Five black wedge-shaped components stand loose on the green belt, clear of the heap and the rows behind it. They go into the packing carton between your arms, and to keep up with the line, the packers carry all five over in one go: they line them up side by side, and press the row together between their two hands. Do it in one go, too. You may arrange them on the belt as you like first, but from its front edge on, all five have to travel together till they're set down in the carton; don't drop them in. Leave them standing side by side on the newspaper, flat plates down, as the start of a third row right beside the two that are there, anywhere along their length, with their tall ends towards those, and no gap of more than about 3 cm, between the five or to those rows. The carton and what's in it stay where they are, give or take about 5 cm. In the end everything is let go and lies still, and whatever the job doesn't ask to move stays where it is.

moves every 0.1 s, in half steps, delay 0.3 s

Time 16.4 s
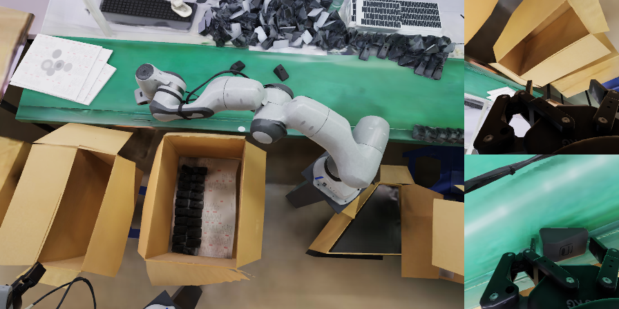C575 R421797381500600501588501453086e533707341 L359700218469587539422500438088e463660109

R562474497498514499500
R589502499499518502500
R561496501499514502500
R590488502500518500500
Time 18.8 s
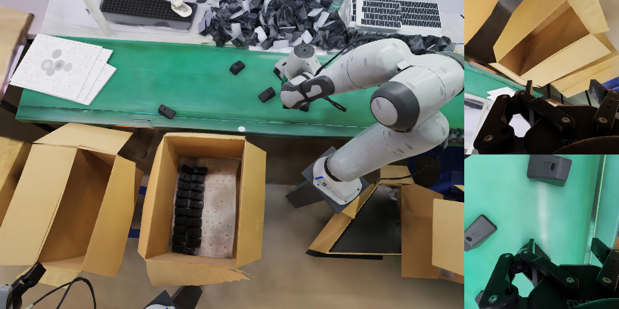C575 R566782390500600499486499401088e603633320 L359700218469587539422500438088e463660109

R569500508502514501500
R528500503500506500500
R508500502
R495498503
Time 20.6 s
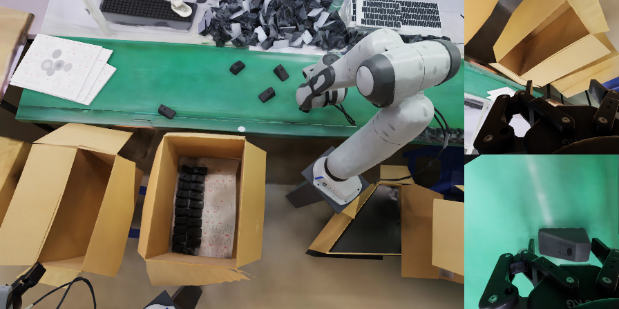C575 R587799393500600500468500405088e598637336 L359700218469587539422500438088e463660109

hold
hold
R500500500500500500460
R500500500500500500460
R500500500500500500460
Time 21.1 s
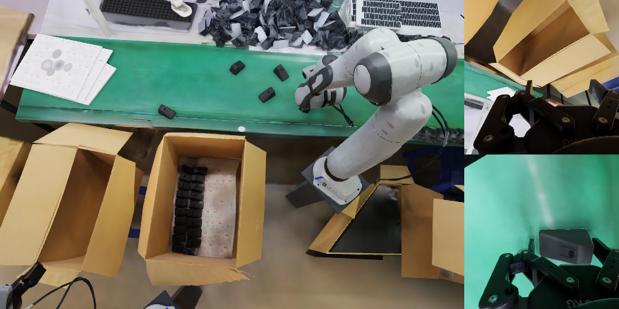C575 R587799393500600500468500405088e598638338 L359700218469587539422500438088e463660109

R500500500500500500460
R500478500500500500460
R500456500500500500460
R494418498498502499460
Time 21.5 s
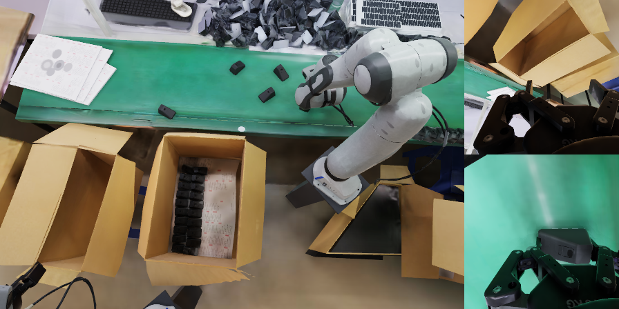C575 R587799393500600500468500405068e599637335 L359700218469587539422500438088e463660109

R491398495
R442412496501512498490
R396438496500520500490
R358482496499522497490
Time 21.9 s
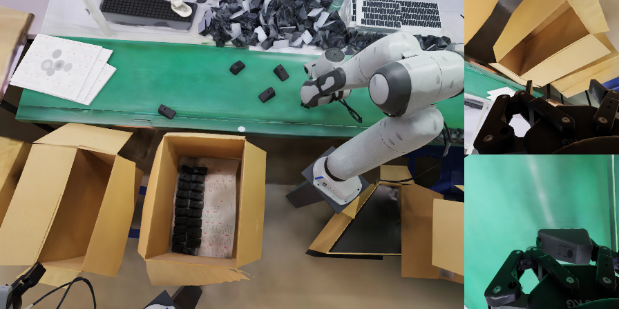C575 R586788393500600500467500405068e604634326 L359700218469587539422500438088e463660109

R358498502498526499490
R362506503498526499490
R359504500500526500490
R359500500500528500490
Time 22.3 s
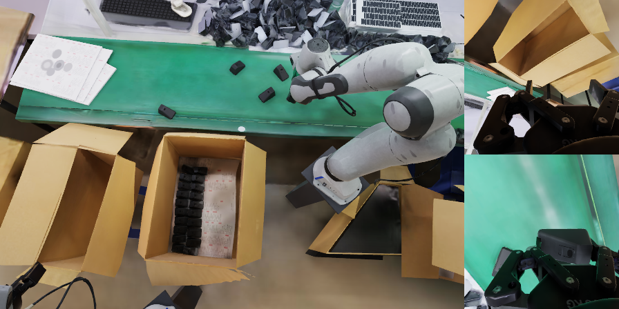C575 R561777393500600500451500413068e605633318 L359700218469587539422500438088e463660109

R361502501498530499490
R360504503498534499490
R358504502500536500490
R357502500501538498490
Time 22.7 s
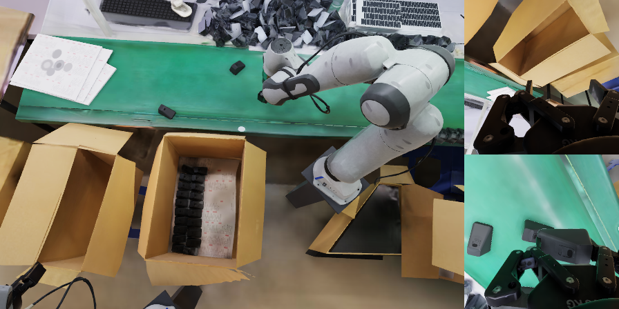C575 R531777392500600500434500425068e592636326 L359700218469587539422500438088e463660109

R363502502499542497490
R360502505499546497490
R360504505501548498490
R358502502501552498490
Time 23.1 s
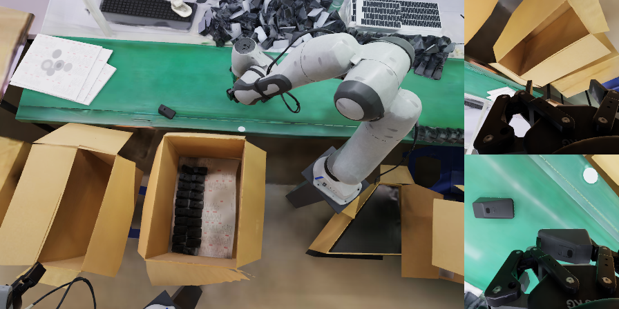C575 R501777392500600500415499448068e577643334 L359700218469587539422500438088e463660109

R358500502501554498490
R360502503501556498490
R360504503501556498490
R367504503501554498490
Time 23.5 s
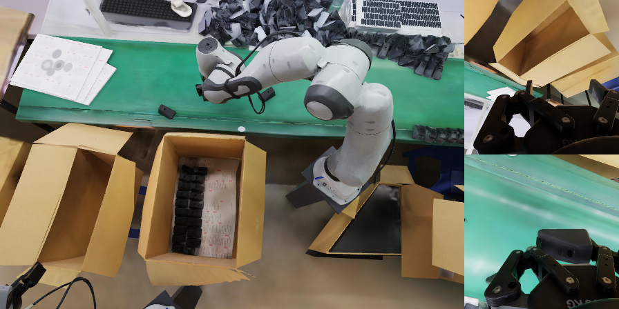C575 R471777392499600500401499485068e561654338 L359700218469587539422500438088e463660109

R374502505499552497490
R391512505499544497490
R399522501501540498490
R427548497503528499490
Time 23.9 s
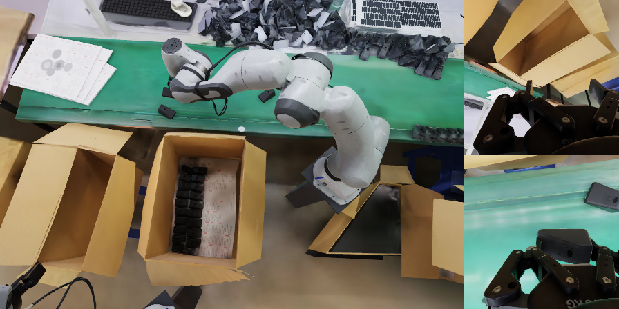C575 R446778392500600500402500522068e546670339 L359700218469587539422500438088e463660109

R451564495503516499490
R480566498500508500490
R490558499
R495544496
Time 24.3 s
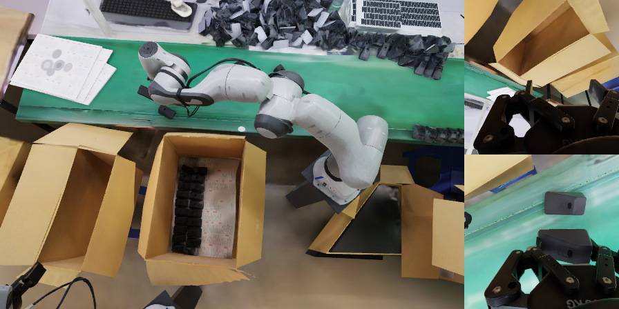C575 R428787391501600500412501547068e535695341 L359700218469587539422500438088e463660109

R493540496
R496530494
R495520496
R497508497
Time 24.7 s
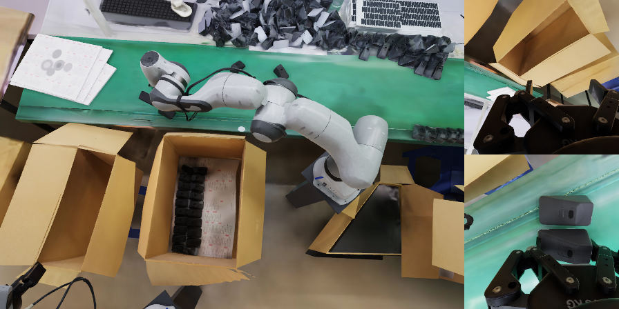C575 R427796391501600499412501548068e533705341 L359700218469587539422500438088e463660109

R497504497
hold
hold
hold
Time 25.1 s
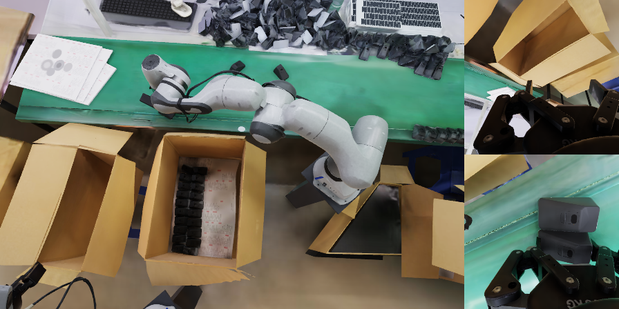C575 R427800391500600500412501548068e533708341 L359700218469587539422500438088e463660109

hold
hold
hold
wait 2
R500500500500500500520
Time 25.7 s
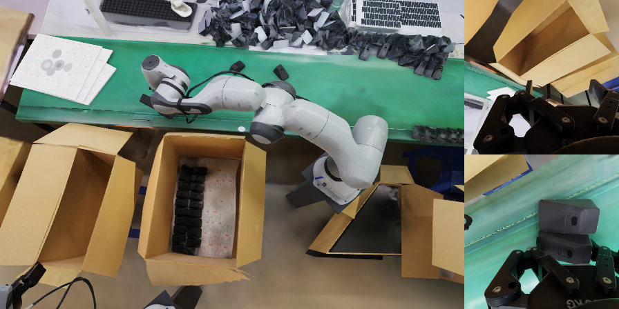C575 R426800390500600500412501548068e533708341 L359700218469587539422500438088e463660109

R500500500500500500520
R500472500500500500520
R500446500500500500513
R516406503
R530388505
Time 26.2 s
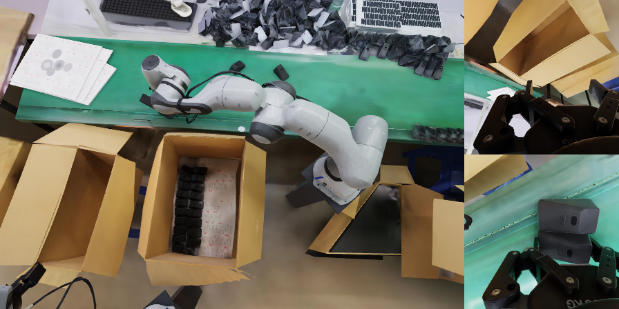C575 R426799391500600500412500548083e533705341 L359700218469587539422500438088e463660109

R568424518500506500500
R565476515500506500500
R591504525500508500500
R610502532500510500500
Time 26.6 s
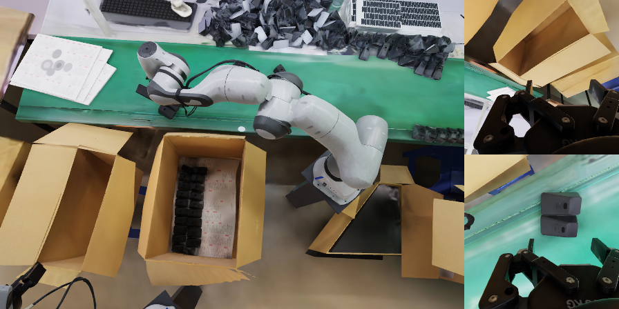C575 R432778393501600500413501549088e537689340 L359700218469587539422500438088e463660109

R637492538499512502500
R639502537499510502500
R632512535500510500500
R629510536500510500500
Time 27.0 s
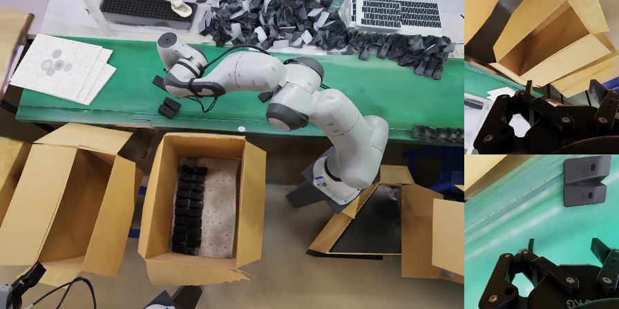C575 R454778401501600500418501557088e547670340 L359700218469587539422500438088e463660109

R631502536501510503500
R634502535501510503500
R631506532499510502500
R628506533500510500500
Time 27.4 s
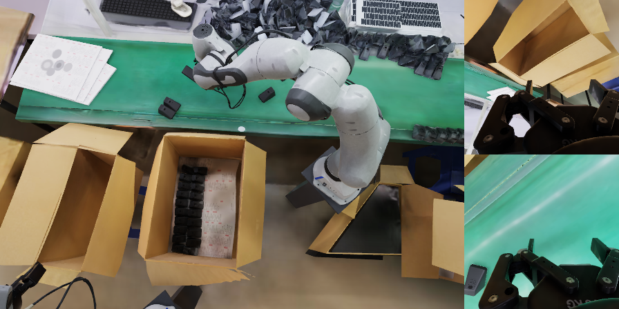C575 R479779409501600500422501563088e558657340 L359700218469587539422500438088e463660109

R629504536500510500500
R630504534500510500500
R629504536499510502500
R627506537501510503500
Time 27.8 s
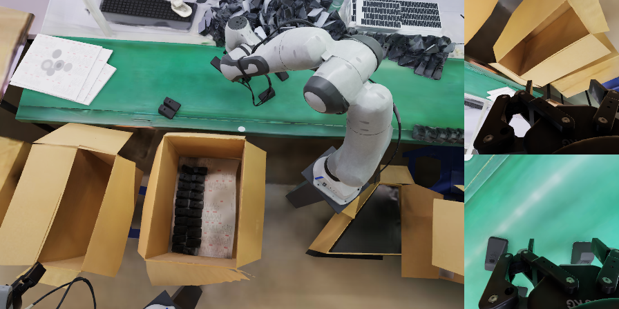C575 R511780419501600500429501571088e570649341 L359700218469587539422500438088e463660109

R627506535502510501500
R620504533500510500500
R612504532500508500500
R584502525499506502500
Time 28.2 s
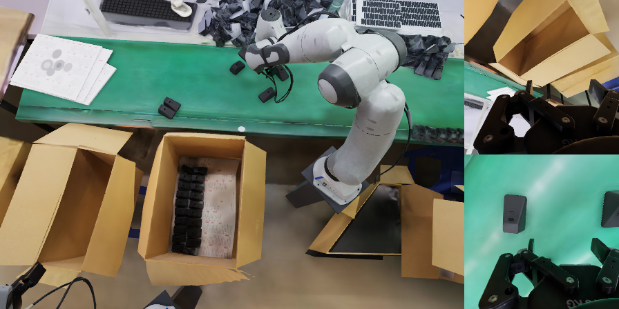C575 R539782428501600500436500577088e579645343 L359700218469587539422500438088e463660109

R561504514
R522502503
R503500497
R494500494
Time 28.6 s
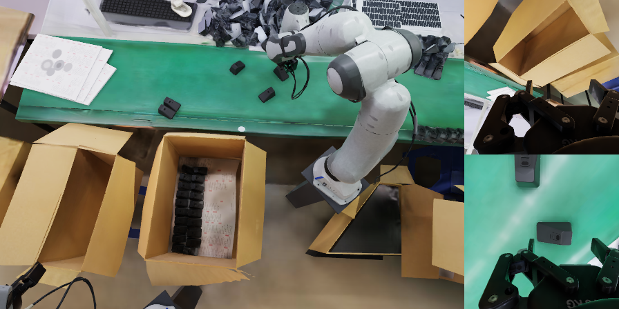C575 R559782434500600500441500580088e584644345 L359700218469587539422500438088e463660109

R497500495
R499500496
R499500496
hold
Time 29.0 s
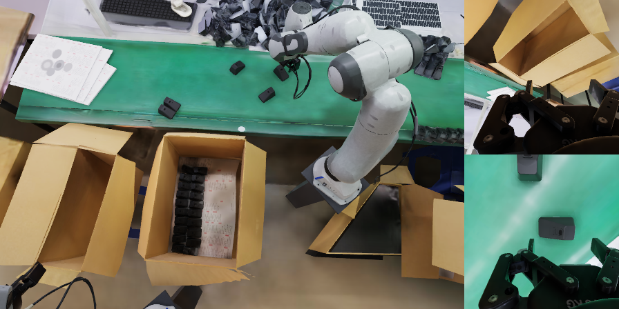C575 R560782434500600500440500580088e585644345 L359700218469587539422500438088e463660109

hold
hold
hold
R501520498500502500500
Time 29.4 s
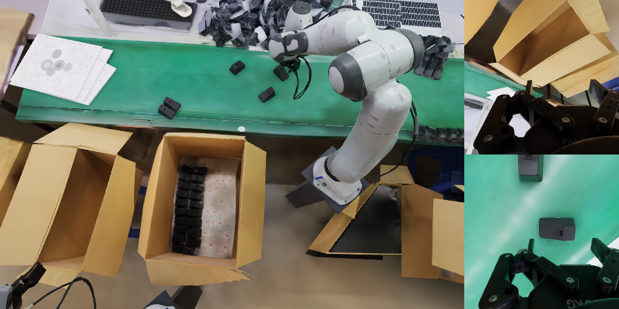C575 R560782434500600500440500580088e584644346 L359700218469587539422500438088e463660109

R501540498
R500560500
R497562501500502500500
R497550503
R497540503
R497530503
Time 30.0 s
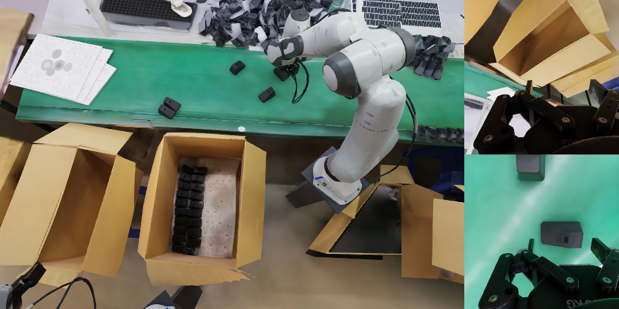C575 R560792433500600500441500581088e582648349 L359700218469587539422500438088e463660109

R497526501
R497512503
R499504504
hold
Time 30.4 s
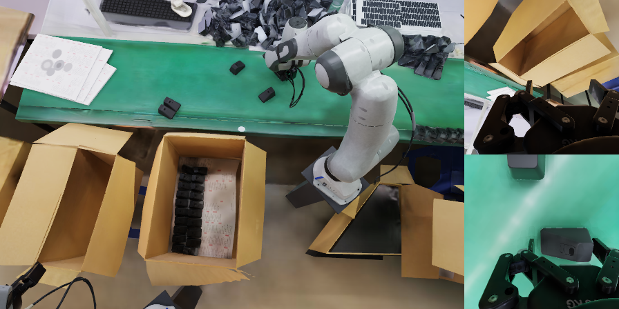C575 R560799433500600500441500581088e579651353 L359700218469587539422500438088e463660109

hold
hold
hold
R500500500500500500460
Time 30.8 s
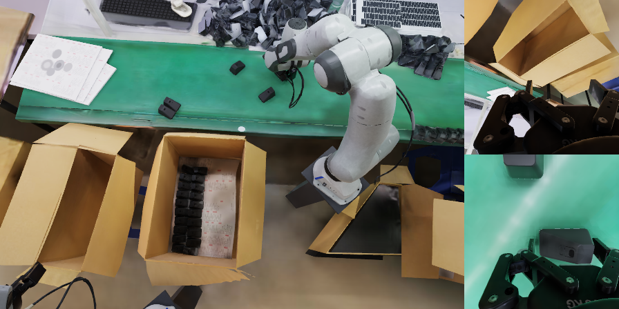C575 R560800433500600500441500581088e579652354 L359700218469587539422500438088e463660109

R500500500500500500460
R500500500500500500460
R500500500500500500460
R500480500500500500460
R500460500500500500460
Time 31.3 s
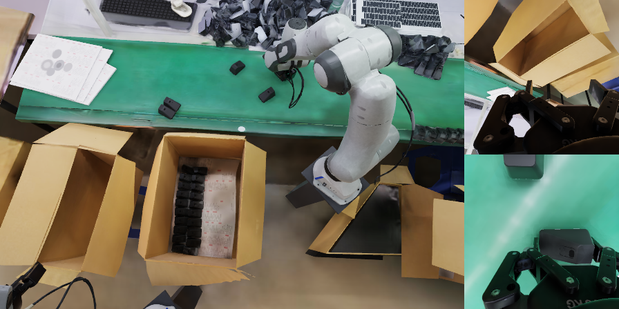C575 R560800433500600500441500581072e579652354 L359700218469587539422500438088e463660109

R499424497500500500460
R497406495
R457412484501496498490
R418428475499492497490
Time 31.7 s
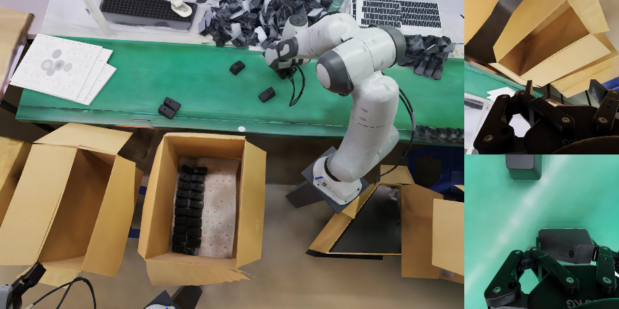C575 R559794434499600500441500581069e580649351 L359700218469587539422500438088e463660109

R382468468501490498490
R379492471501488498490
R381506472501488498490
R376504474501488498490
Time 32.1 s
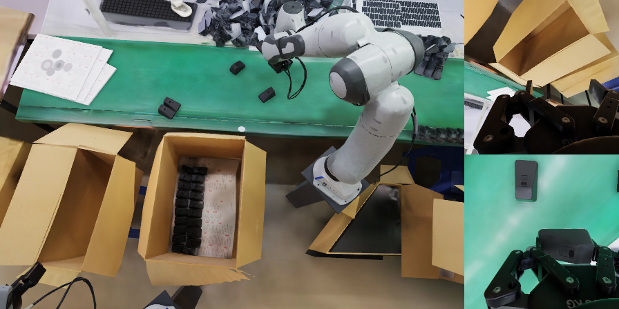C575 R543776429499600500437499578069e582643342 L359700218469587539422500438088e463660109

R374498474501488498490
R376500472501488498490
R376502472499488497490
R376502474499490497490
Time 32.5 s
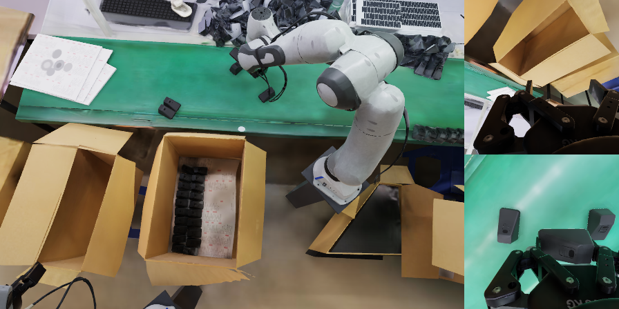C575 R516777422499600500429499571069e573647341 L359700218469587539422500438088e463660109

R375498476501490498490
R374498474501488498490
R374500474501488498490
R375500476501488498490
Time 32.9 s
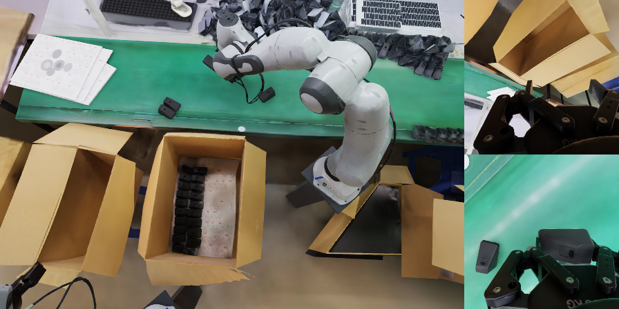C575 R492777416500600500424500565069e564653342 L359700218469587539422500438088e463660109

R377500477501488498490
R380500475501490498490
R387500480501490498490
R393502480501490498490
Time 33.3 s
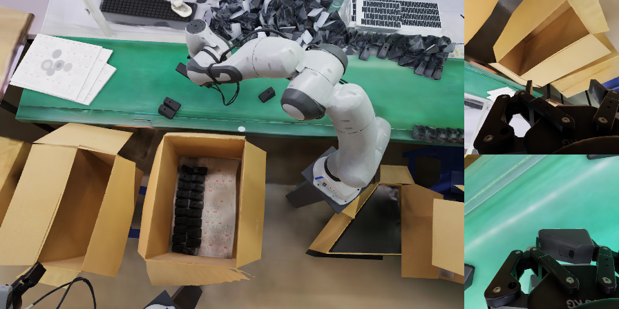C575 R462777408500600500417500556069e551666343 L359700218469587539422500438088e463660109

R411518484501492498490
R423534485503494499490
R450554492
R469560492502498501490
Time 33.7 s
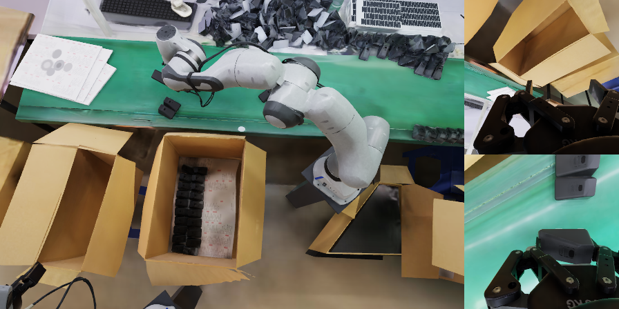C575 R439779403500600499413500549069e541683344 L359700218469587539422500438088e463660109

R490556497
R494550500
R496540499
R496534499
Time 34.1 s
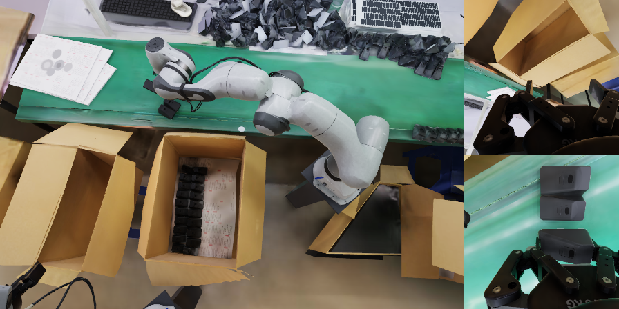C575 R433790401500600500412500548069e536698345 L359700218469587539422500438088e463660109

R498522499
R497516501e497522501
R496508501e497518501
hold
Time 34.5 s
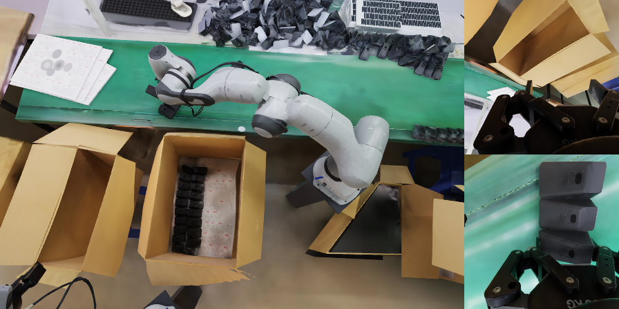C575 R432799400500600500412500547069e535704345 L359700218469587539422500438088e463660109

hold
hold
hold
R500498500501500498519
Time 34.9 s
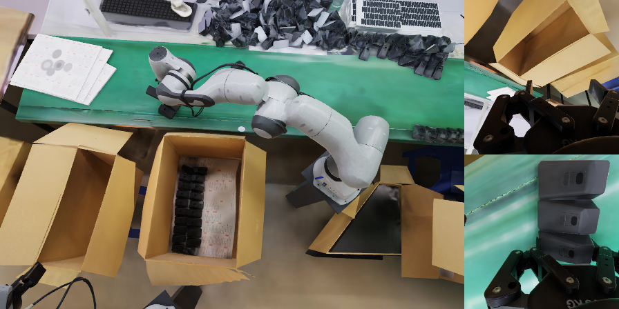C575 R432800400500600500412500547069e535705345 L359700218469587539422500438088e463660109

R500498500501500498519
R500472500500500500519
R501446503500500500512
R515406501500498500500
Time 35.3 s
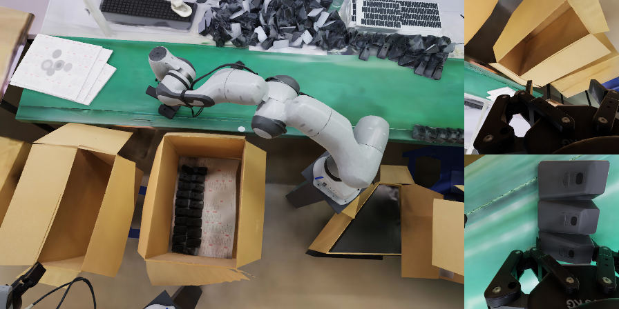C575 R432800400500600500412500547075e535704345 L359700218469587539422500438088e463660109

R530388499501494498500
R565424502501484498500
R567476501501482498500
R594504503499476502500
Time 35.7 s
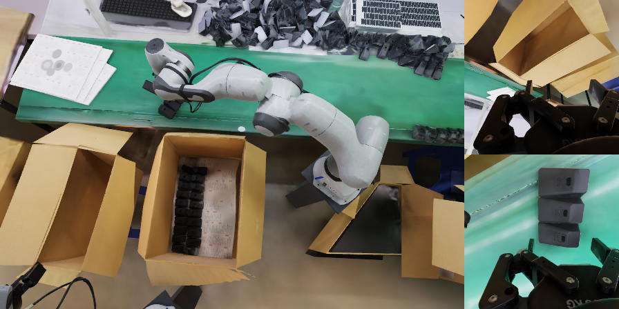C575 R433783401500600500411500546088e537694344 L359700218469587539422500438088e463660109

R619502503499466502500
R649492500499462502500
R649500500499462502500
R637514498502462501500
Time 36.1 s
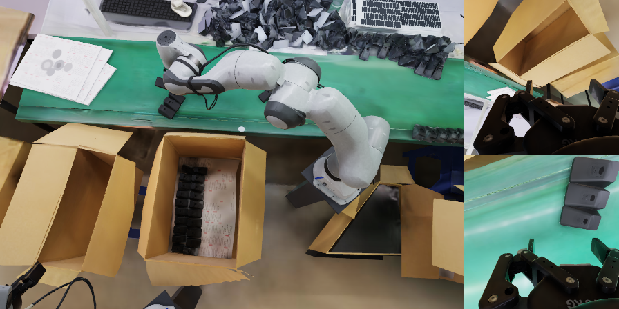C575 R452779401501600500404501527088e547672342 L359700218469587539422500438088e463660109

R637512500502462501500
R639504499499462502500
R641502500499462502500
R639506501499464502500
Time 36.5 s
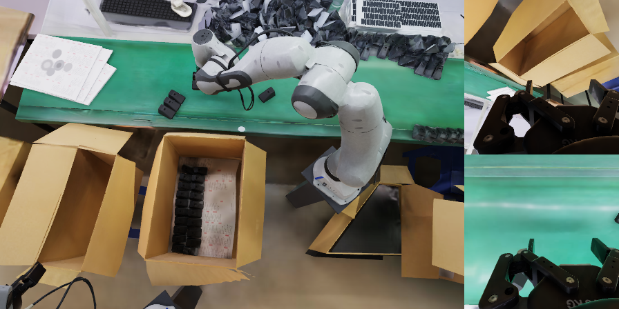C575 R482780402501600500400501498088e563653340 L359700218469587539422500438088e463660109

R639508499501464503500
R639506501501462503500
R632504501502464501500
R622504500500466500500
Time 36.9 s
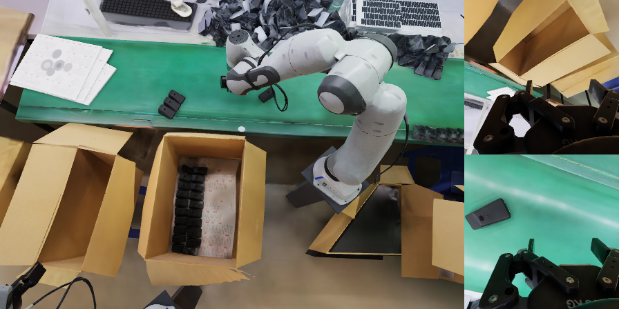C575 R512781403500600500405500470088e577644337 L359700218469587539422500438088e463660109

R590502500500474500500
R568502499500482500500
R530502497500492500500
R509502497
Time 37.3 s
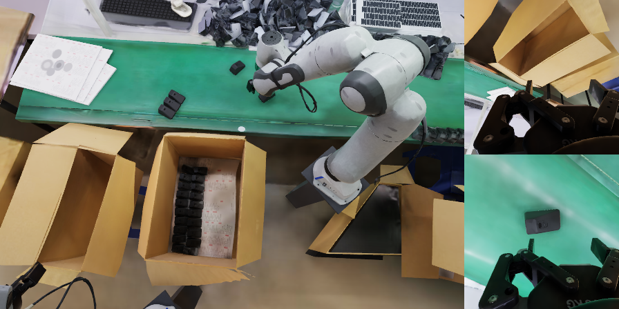C575 R537782404500600500415500448088e587639334 L359700218469587539422500438088e463660109

hold
hold
hold
hold
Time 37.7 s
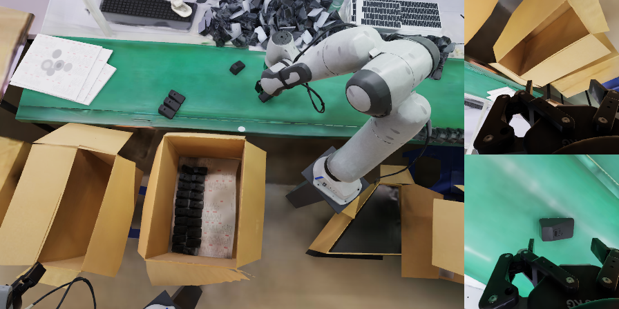C575 R541782403500600500417500445088e589638334 L359700218469587539422500438088e463660109

R502520501
R502540501
R501558503
R501560503
R499550502
R499542502
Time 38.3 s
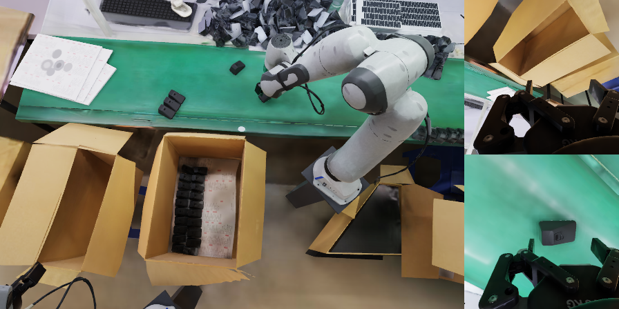C575 R541789403501600500416501445088e587640337 L359700218469587539422500438088e463660109

R499530504
R499524504
R497512501
R497504501
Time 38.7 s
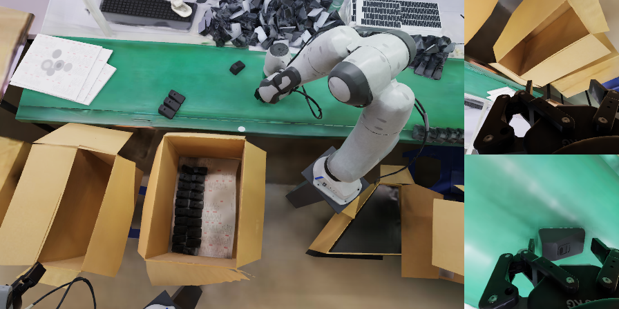C575 R541798403501600500416501445088e582644342 L359700218469587539422500438088e463660109

hold
hold
hold
hold
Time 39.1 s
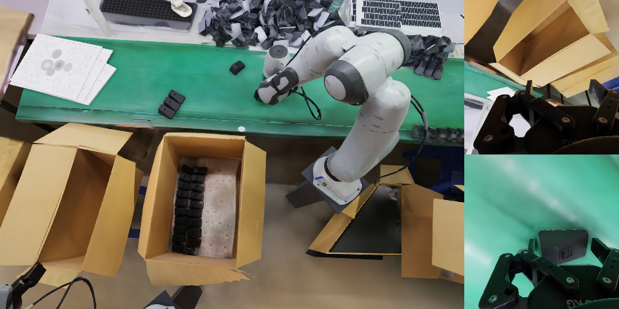C575 R541800403501600500416501445088e581645344 L359700218469587539422500438088e463660109

R502498501499500502460
R500498500499500502460
R501500498500500500460
R501502498500498500460
R503482499500500500460
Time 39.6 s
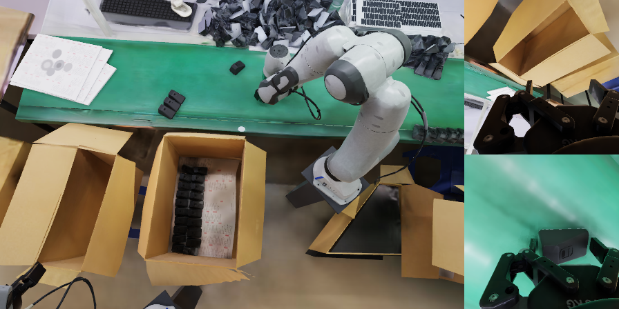C575 R541800404500600500416500445075e581645344 L359700218469587539422500438088e463660109

R504462501500500500460
R500424500501498498460
R496406499
R456412500501474498490
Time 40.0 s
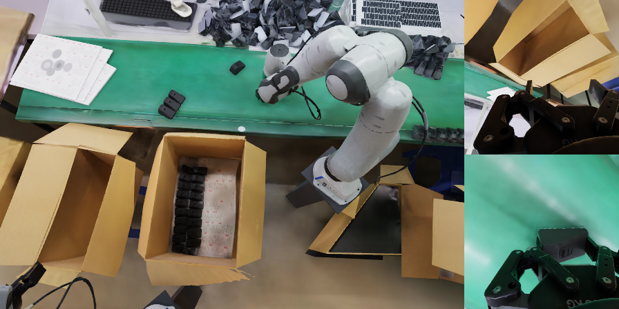C575 R541796404499600500417499445068e584643341 L359700218469587539422500438088e463660109

R415430504500450500490
R379472511498436499490
R373498515499430497490
R370510517499430497490
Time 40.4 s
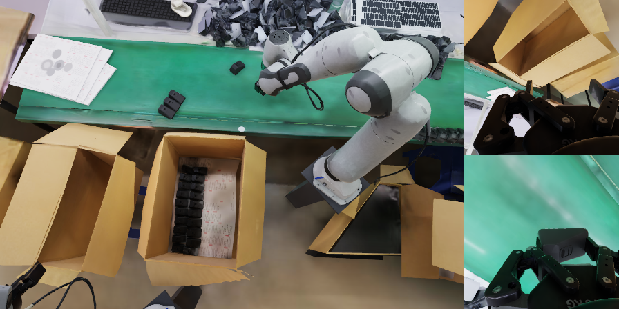C575 R535779404500600501426500433068e588638333 L359700218469587539422500438088e463660109

R369504516500430500490
R371496515500428500490
R372502517501428498490
R369506516499428497490
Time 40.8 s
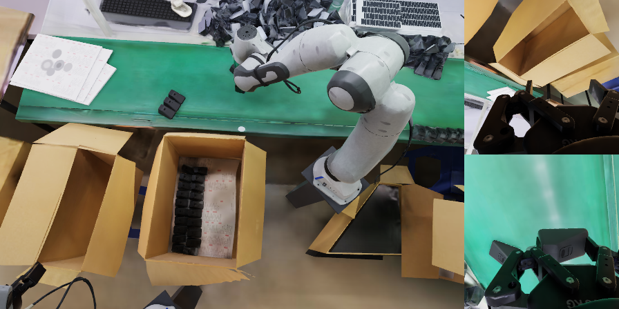C575 R507777405500600500471500404068e578644340 L359700218469587539422500438088e463660109

R366504517498430499490
R372500517500432500490
R375500516501432498490
R382502512501436498490
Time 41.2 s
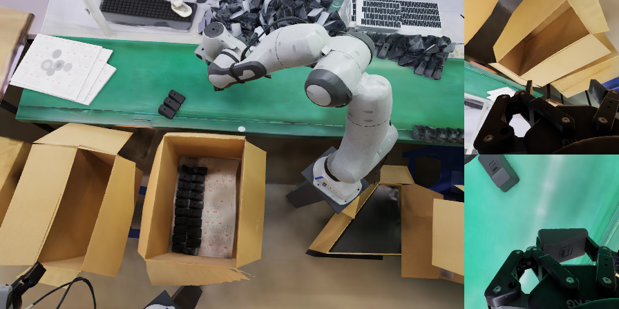C575 R476777408499600500533500406068e565657349 L359700218469587539422500438088e463660109

R388504514501440498490
R405518513501450498490
R415534510501458498490
R442554504501472498490
